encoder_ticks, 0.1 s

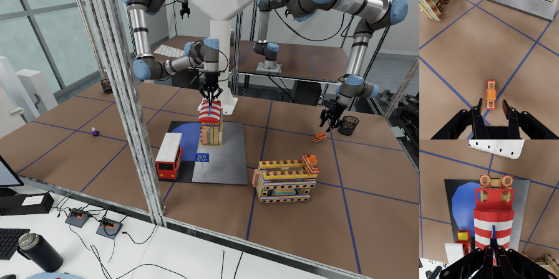R joints 27 -29 97 -109 95 238, 443 68 259, 25 5 -97, -21 98 -1, 6. L joints -41 -53 -93 -179 -115 -16, 229 723 81, 15 -21 -97, -81 -59 0, 54. Camera 1442 365 842, -75 -23 -62, -29 96 0
2352,1721,3149,804,3134,4760,6,1585,1443,990,13,743,1870,54

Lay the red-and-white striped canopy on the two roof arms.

2351,1722,3151,803,3133,4761,0,1585,1443,990,13,743,1870,53
